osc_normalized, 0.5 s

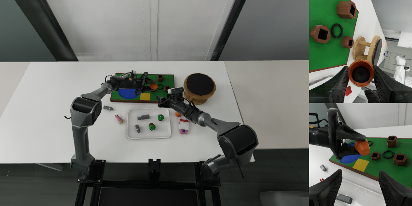R 350 -72 167, 71 56 -43, 44 -82 -36, 65. L 449 -6 147, 28 -85 -45, 23 -39 89, 43. Camera -137 -21 907, 52 0 -86, 0 -100 0

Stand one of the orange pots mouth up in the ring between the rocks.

[-0.057, -0.178, -0.077, -0.292, 0.243, -0.162, -0.31, 0.095, -0.063, -0.078, 0.215, -0.458, -0.227, 0.42]
